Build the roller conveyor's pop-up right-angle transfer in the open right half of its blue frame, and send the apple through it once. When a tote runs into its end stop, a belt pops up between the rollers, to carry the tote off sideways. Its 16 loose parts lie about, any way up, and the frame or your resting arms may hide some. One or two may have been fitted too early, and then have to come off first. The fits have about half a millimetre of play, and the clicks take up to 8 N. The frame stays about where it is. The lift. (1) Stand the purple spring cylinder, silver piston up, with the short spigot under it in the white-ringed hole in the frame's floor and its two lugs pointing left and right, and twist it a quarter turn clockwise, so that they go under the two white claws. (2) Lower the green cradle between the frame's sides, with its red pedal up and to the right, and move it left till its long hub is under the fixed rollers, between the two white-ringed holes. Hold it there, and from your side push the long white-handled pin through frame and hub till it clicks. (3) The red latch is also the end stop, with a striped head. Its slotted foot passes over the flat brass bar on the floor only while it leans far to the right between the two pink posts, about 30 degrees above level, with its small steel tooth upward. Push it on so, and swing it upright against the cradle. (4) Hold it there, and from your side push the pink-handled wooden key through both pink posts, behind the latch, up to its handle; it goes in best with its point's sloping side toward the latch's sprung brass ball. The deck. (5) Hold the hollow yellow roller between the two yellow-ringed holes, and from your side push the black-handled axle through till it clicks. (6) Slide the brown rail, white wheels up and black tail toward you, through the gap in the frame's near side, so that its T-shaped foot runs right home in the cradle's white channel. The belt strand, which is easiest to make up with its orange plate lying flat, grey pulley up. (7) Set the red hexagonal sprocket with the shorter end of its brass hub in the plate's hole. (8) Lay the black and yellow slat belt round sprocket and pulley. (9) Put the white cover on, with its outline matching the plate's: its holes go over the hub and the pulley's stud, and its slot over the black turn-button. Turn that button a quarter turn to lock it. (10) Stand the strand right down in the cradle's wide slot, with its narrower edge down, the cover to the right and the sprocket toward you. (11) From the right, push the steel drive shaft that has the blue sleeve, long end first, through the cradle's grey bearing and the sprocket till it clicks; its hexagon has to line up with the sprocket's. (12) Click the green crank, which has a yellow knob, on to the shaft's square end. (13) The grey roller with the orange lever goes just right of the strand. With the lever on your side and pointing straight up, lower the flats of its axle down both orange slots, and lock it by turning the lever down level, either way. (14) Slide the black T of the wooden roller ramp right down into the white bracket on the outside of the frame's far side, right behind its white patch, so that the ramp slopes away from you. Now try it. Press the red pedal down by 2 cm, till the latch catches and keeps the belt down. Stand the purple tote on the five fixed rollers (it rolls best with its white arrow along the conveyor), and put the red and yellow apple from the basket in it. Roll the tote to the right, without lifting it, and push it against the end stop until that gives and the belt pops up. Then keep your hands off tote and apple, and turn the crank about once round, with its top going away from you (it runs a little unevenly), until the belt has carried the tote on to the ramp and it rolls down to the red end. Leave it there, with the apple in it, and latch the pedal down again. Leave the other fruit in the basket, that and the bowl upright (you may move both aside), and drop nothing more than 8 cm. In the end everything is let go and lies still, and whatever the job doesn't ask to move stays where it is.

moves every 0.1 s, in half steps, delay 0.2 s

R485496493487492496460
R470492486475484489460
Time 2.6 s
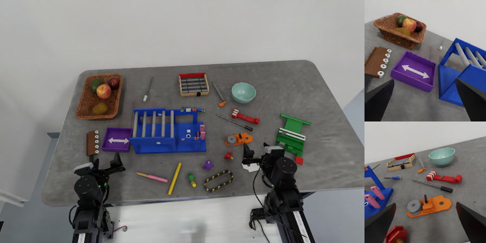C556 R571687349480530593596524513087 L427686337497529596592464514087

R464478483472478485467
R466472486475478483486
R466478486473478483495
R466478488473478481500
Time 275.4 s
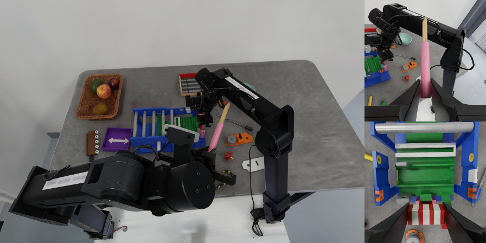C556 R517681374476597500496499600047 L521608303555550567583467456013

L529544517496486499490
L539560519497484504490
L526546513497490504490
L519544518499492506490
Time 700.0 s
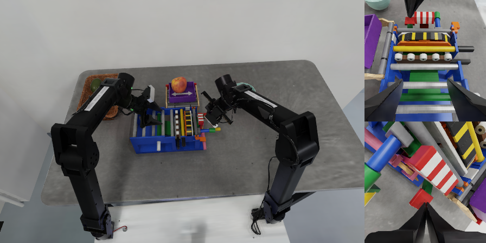C556 R528685387466588533434453558000 L479674372570572503507498400061

R496496499
hold
hold
hold
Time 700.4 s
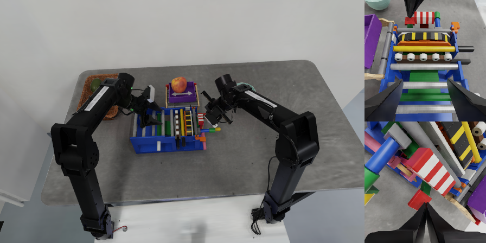C556 R527685387465588532434452558000 L479674372570572503507498400061

hold
R500504502504500501500
R498510502506500503500
R498512500
R498514500
R500516498
R501518496
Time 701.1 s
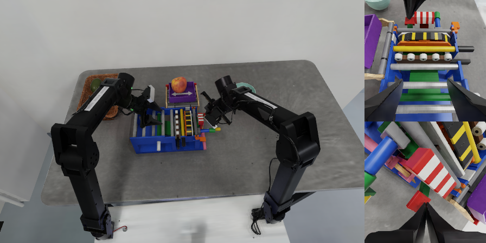C556 R526686388463586535435449556000 L479674372570572503507498400061

R501520496
R500522498
R503522496
R503522496
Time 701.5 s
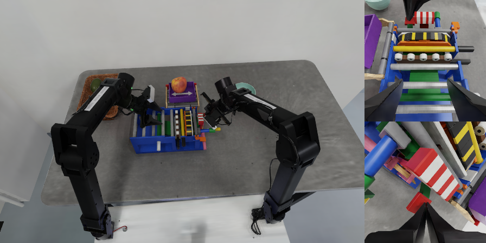C556 R526687388463586536435449556000 L479674372570572503507498400061

R503524496
R503526494
R505532493
R508536491494500497500
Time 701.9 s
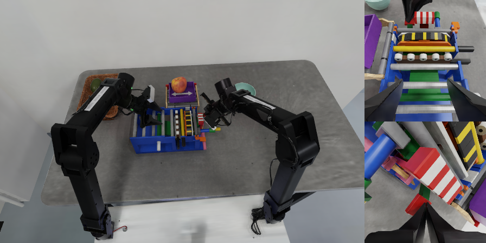C556 R525688388461585537436447555000 L479674372570572503507498400061

R508538489493500495500
R510540490493500495500
R510544488491500492500
R510544488491500492500
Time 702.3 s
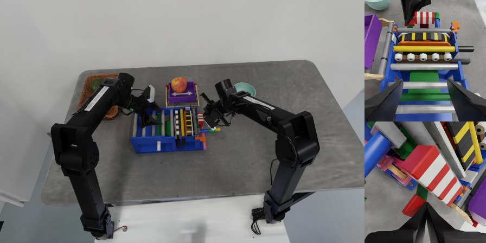C556 R525689389460583538436445554000 L479674372570572503507498400061

R513540486491500492500
R513536484491500492500
R513534486491502492500
R513532486491502492500
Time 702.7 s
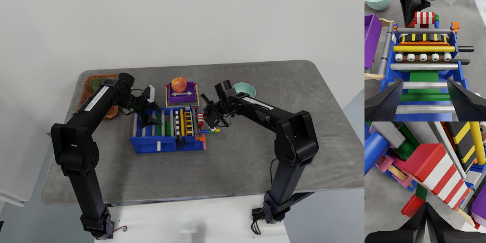C556 R525690390459583538437444554000 L479674372570572503507498400061

R513532486491500492500
R513532486491500492500
R513532486491500492500
R513532486492502490500
R513536486492502490500
R513542486492502490500
R513546486491500492500
R513546486491502492500
R513544484492502490500
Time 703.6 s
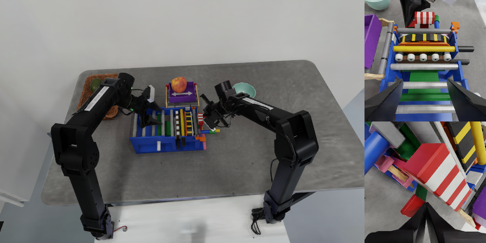C556 R524691390459583538437444553000 L479674372570572503507498400061

R513540484490502490500
R513538484490502490500
R513536484490502490500
R515534484490502490500
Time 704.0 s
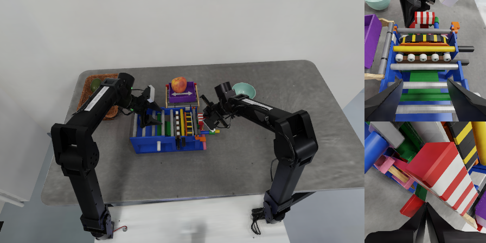C556 R524692390459582539437443553000 L479674372570572503507498400061

R515534484490502490500
R513534484492502490500
R515534484492502490500
R513518484492502490500
R513502482490502490500
R515488482490500490500
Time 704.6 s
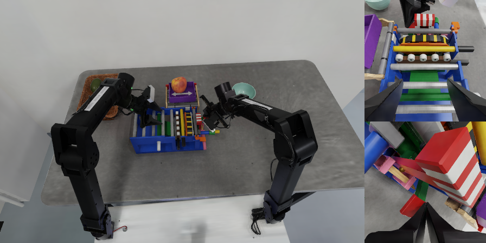C556 R524692390459583538437444553000 L479674372570572503507498400061

R513478484491500492500
R507464493
R507460497
R507462495
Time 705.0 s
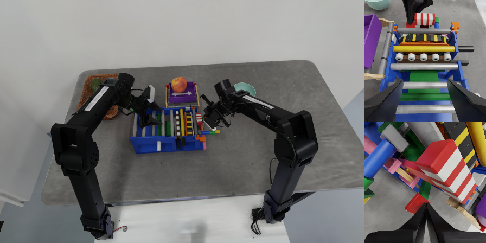C556 R526689387462586534435449556000 L479674372570572503507498400061

R507462495
R507478497
R507494497
R505504497
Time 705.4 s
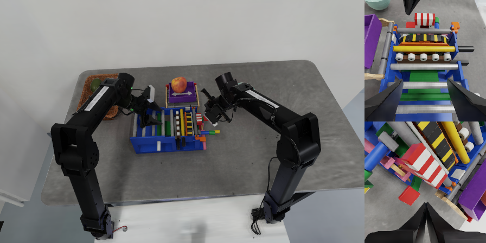C556 R526681388462586534435448556000 L479674372570572503507498400061

R504504499
R504504499
R506504499
R504504499
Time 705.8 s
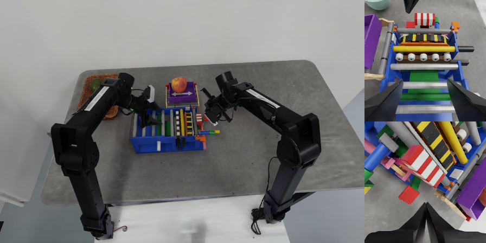C556 R526681387462586534435449556000 L479674372570572503507498400061

hold
hold
hold
R492482513498514510540
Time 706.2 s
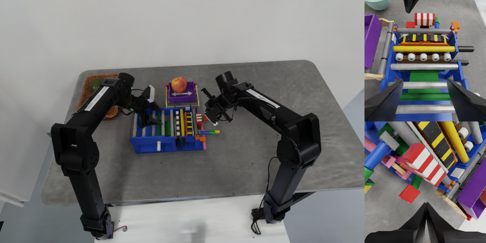C556 R526681387463586534435449556000 L479674372570572503507498400061

R483462525495526517540
R476444534493534525540
R474446532491536527540
R475452528489536528540
R473452526486534530529
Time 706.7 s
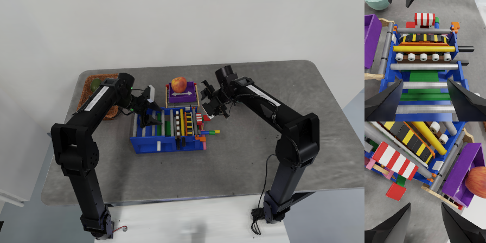C556 R524674392460583539449445566050 L479674372570572503507498400061

R475452524486532530513
R475454524486532530500
R475460524486532532500
R473464524486532532500
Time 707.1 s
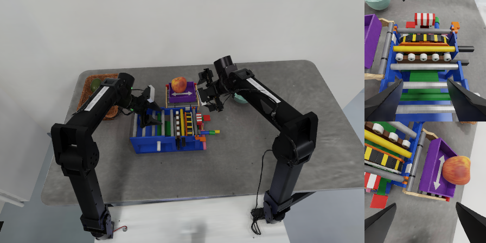C556 R520665397456579543473443577086 L479674372570572503507498400061

R473470524486532532500
R473472526488530534500
R473482528488530534500
R472488530488530534500
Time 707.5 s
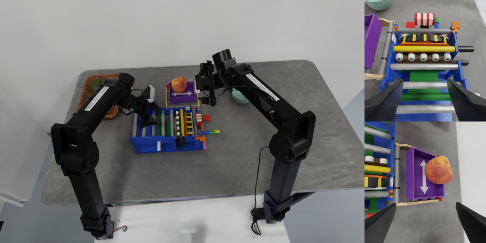C556 R516659401452574547500447585086 L479674372570572503507498400061

R472496530488528534500
R472500530487528536500
R473512528485526536500
R473520526483526536500
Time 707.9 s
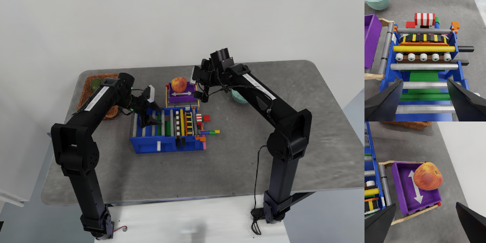C556 R512658405447568551525456586086 L479674372570572503507498400061

R475524524483524536500
R475522524485524536500
R483512517491516525500
R485512514492514523500
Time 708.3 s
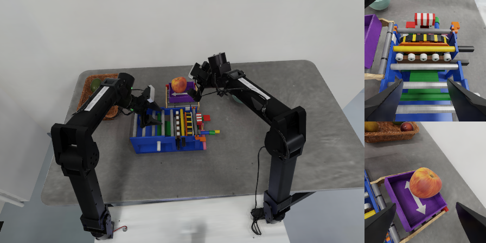C556 R509661408444564553544469584086 L479674372570572503507498400061

R484514511492512523500
R484516511492512523500
R488508510495508517500
R488506508495508515500
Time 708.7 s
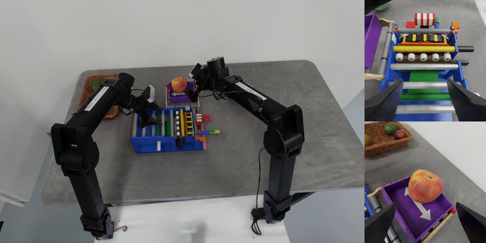C556 R506665410440559555557483580086 L479674372570572503507498400061

R488508508495508517500
R488514508493510517500
R488514510493510519500
R490510508495506515500
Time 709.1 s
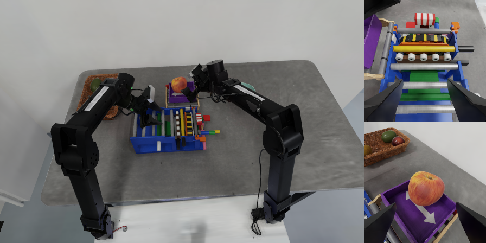C556 R505667411439555556563492577086 L479674372570572503507498400061

R493504507498504510500
R495500505
R497500506
R497500504
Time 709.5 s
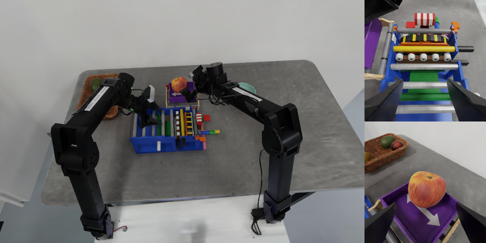C556 R504669412437553557566499575086 L479674372570572503507498400061

R497502504
hold
hold
hold
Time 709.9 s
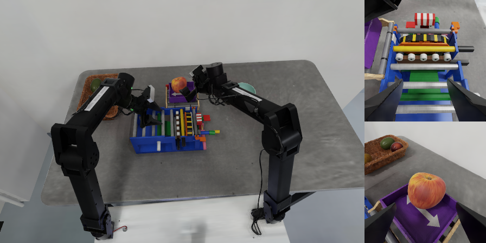C556 R504669412437552557567499575086 L479674372570572503507498400061

hold
R488506510
R476512520502500500500
R469512527
R472504530506500503500
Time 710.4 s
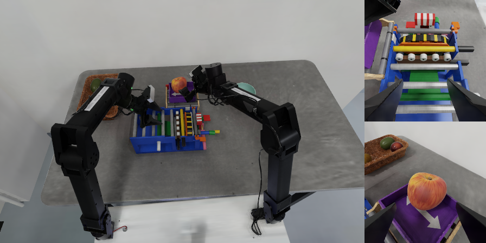C556 R502671413437553557566499575086 L479674372570572503507498400061

R484498521
R489498518
R487498518
R485500516
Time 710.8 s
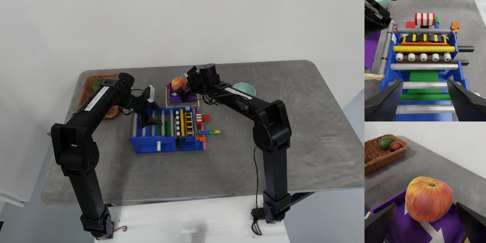C556 R498674417436552557566499575086 L479674372570572503507498400061

R487502514
R492500513
R492500513
R492500513
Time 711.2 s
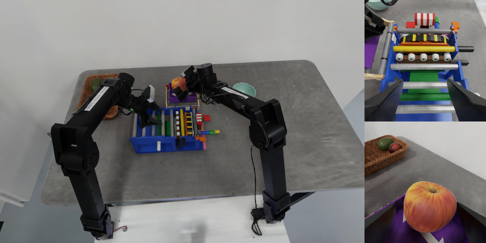C556 R495675419436551557566499575086 L479674372570572503507498400061

R489500514
R494498511
R499498506
R501496504
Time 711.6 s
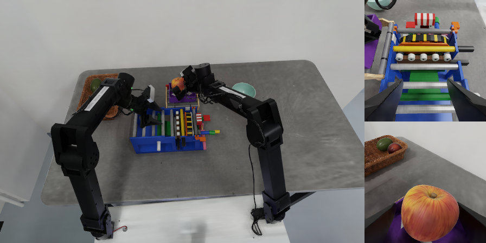C556 R493676421436551557566499575086 L479674372570572503507498400061

R501494504
R501494504
R502494502
R502496502
hold
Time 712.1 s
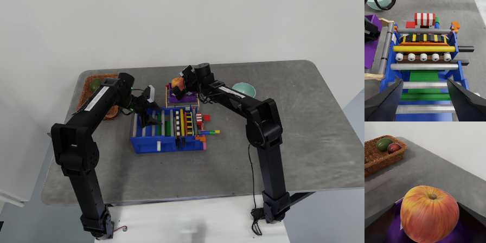C556 R493676421436551557566499575086 L479674372570572503507498400061

hold
R500500500500500500460
R500500500500500500460
R500500500498500500460
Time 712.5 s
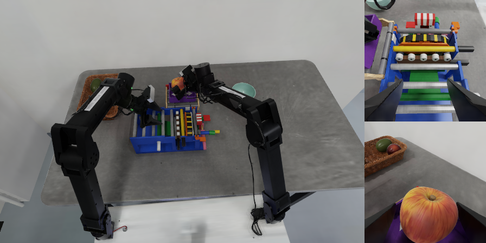C556 R493676421436551558566499575080 L479674372570572503507498400061

R500500500500500500460
R498500500500500500460
hold
hold
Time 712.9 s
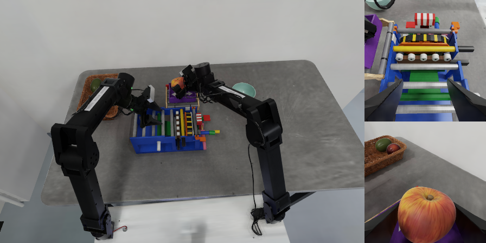C556 R493676421436551558566499575073 L479674372570572503507498400061

hold
hold
hold
hold
hold
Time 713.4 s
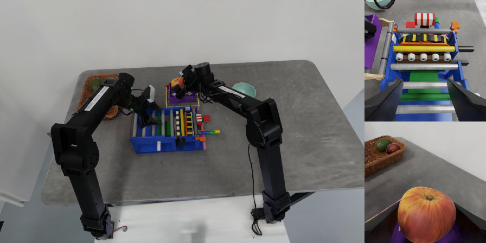C556 R493676421436551558566499575073 L479674372570572503507498400061

hold
hold
hold
hold
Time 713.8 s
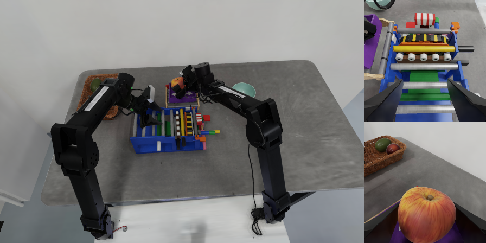C556 R493676421436551558567499575073 L479674372570572503507498400061

hold
hold
R500476498 L501494514498488510479
R500452498 L503486529494476519479
R502434498 L505480538493466525489
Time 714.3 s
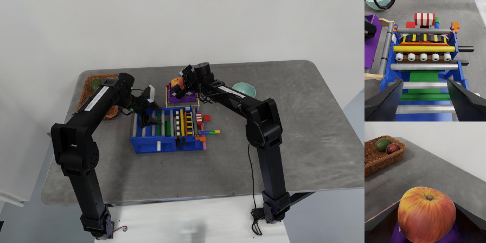C556 R493676421436551558566499575073 L479674373569572504507498400057

R504424499 L504482535489460525500
R523428486 L500482535492456523500
R541438475 L498482536494456521500
R557454466 L498484532497460516500
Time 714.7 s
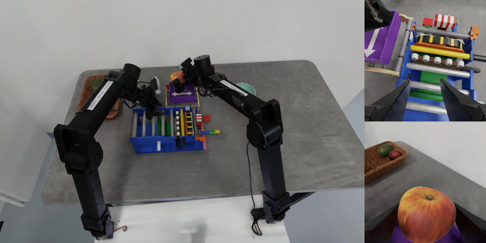C556 R493666421436551557566499575073 L480670379557581514526499403041

R566472459498500498490 L497488526498464512500
R567480455 L498488524500468510500
R542484469 L499492516501478506500
R539486466 L501496516501478506500
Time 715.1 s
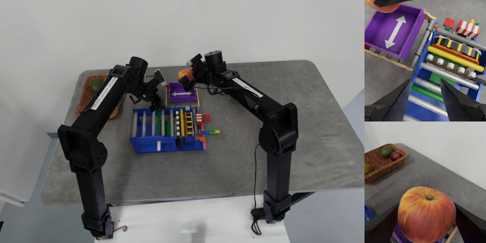C556 R504658415437552558567500574073 L480666384544586525547501412041

R547492456 L500494522503474507500
R558486447 L501490527505470507500
R540480469 L500492520504478503500
R535486466504496501490 L500496520506478501500
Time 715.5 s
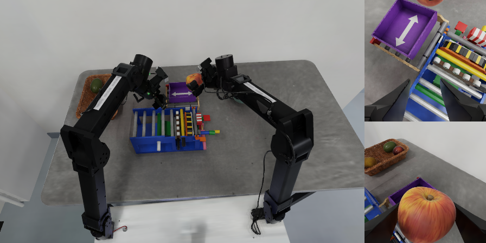C556 R512658407437554557567500574073 L480665387537588531559504419041

R541496451 L502498525508474501500
R555496441 L505496529509470504500
R537492462 L502496521508478501500
R531498461 L502500523508478499500
